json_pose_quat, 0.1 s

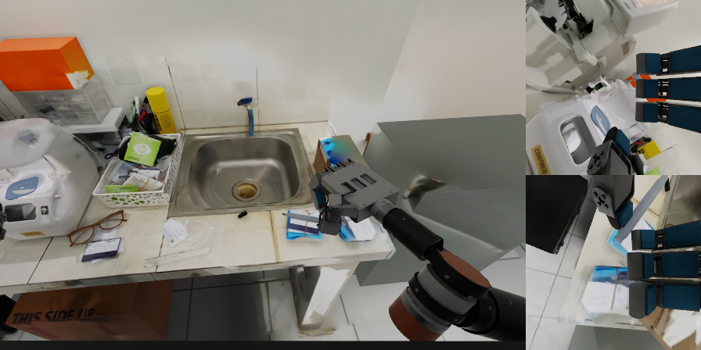R 477 -147 93, -8 -2 -100, -99 15 7, 0, tips -99 -71 132, -85 -90 120, -50 -86 89, -25 -101 83. L 462 581 203, 77 45 -45, 44 15 89, 21, tips -100 70 133, -91 102 127, -64 116 124, -37 129 117. Base. Head 0 46. Camera 129 0 605, 70 0 -72, 0 -100 0
{"right": {"position": [0.477, -0.147, 0.093], "rotation": [0.037, 0.650, -0.758, -0.016], "gripper": 0.000, "thumb": [-0.099, -0.071, 0.132], "index": [-0.085, -0.090, 0.120], "middle": [-0.050, -0.086, 0.089], "ring": [-0.025, -0.101, 0.083]}, "left": {"position": [0.462, 0.581, 0.203], "rotation": [0.237, 0.458, 0.719, 0.466], "gripper": 0.021, "thumb": [-0.100, 0.070, 0.133], "index": [-0.091, 0.102, 0.127], "middle": [-0.064, 0.116, 0.124], "ring": [-0.037, 0.129, 0.117]}, "base": [0.000, 0.000, 0.000], "head": [0.000, 0.798]}

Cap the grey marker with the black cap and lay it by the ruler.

{"right": {"rotation": [0.037, 0.651, -0.758, -0.016], "thumb": [-0.099, -0.072, 0.132], "index": [-0.086, -0.091, 0.120]}, "left": {"position": [0.483, 0.550, 0.190], "rotation": [0.248, 0.444, 0.737, 0.445], "gripper": 0.024, "index": [-0.090, 0.101, 0.127], "ring": [-0.037, 0.128, 0.117]}}
